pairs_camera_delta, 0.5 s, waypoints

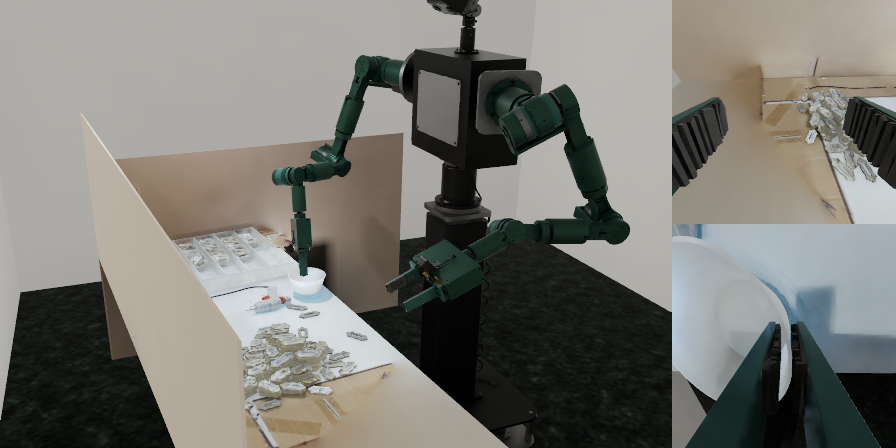R -101 146 2124, 6 100 3, -18 -2 98, 7. L 141 154 1483, -87 46 -17, -35 -35 87, 80. Camera 916, 0 -94 -34

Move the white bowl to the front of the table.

R: position x=+0 y=+5 z=+2 rotation rx=+0.3 ry=+0.2 rz=-0.1 grip=-6
